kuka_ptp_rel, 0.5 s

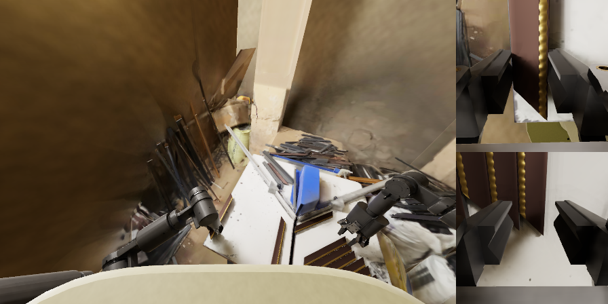R joints -58 24 54 -97 70 91 -90, 414 -537 138, -1 0 -100, 93 36 -1, 36. L joints -111 -110 150 -84 -3 103 -37, 462 62 120, 15 -8 -98, -44 -90 0, 28. Torso joints 185. Base. Camera 113 -1 840, 80 -1 -60, -1 -100 1

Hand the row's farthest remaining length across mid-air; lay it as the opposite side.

R: GRIP(38.3)
L: PTP_REL {A1 -0.73, A2 1.04, A3 1.43, A4 2.45, A5 -1.64, A6 -2.37, A7 -1.72}
L: GRIP(40.3)
